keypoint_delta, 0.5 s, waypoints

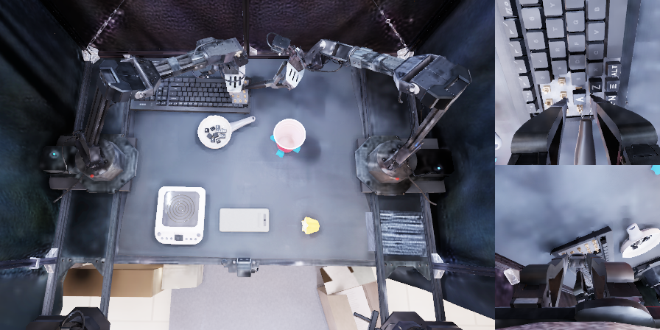R 84 910 522, -62 78 -3, -31 -28 -91, 23. L -45 960 529, -3 100 -1, 3 1 100, 23. Camera 1004, -1 97 25, 100 1 0

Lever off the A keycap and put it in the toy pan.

R499499501493494478507506520 L500502500499500483500500516
